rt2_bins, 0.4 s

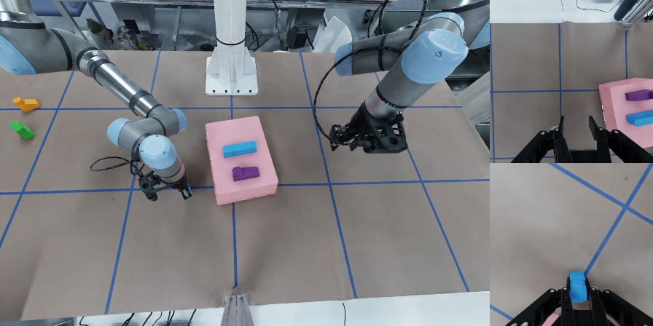R 616 -191 36, 0 0 -100, -87 -50 0, 31. L 580 318 273, 0 -1 -100, -2 -100 1, 54. Camera 861 -12 789, -42 6 -91, 5 100 5

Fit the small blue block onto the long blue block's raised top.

0 127 129 146 128 128 128 255 128 128 128 128 128 128 97
